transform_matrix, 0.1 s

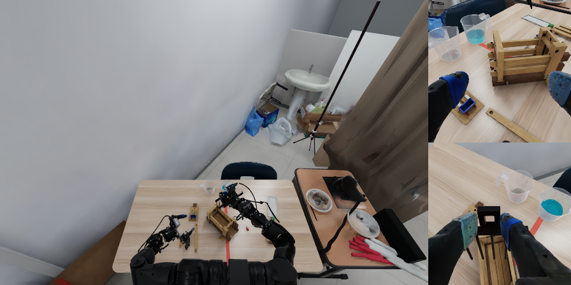R 397 41 301, 64 56 -52, 59 -80 -12, 22. L 283 218 187, 60 -78 -20, -79 -61 -1, 79. Camera -109 75 1221, 70 2 -71, 3 -100 1
right matrix: 0.482 0.594 0.644 0.397 0.234 -0.795 0.559 0.041 0.844 -0.119 -0.523 0.301; gripper: 0.022
left matrix: 0.118 -0.795 0.595 0.283 -0.164 -0.607 -0.777 0.218 0.979 -0.006 -0.203 0.187; gripper: 0.079

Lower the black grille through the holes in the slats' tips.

right matrix: 0.288 0.679 0.675 0.406 0.172 -0.730 0.661 0.082 0.942 -0.074 -0.327 0.278; gripper: 0.000
left matrix: 0.118 -0.795 0.595 0.283 -0.164 -0.607 -0.778 0.218 0.979 -0.006 -0.201 0.187; gripper: 0.080
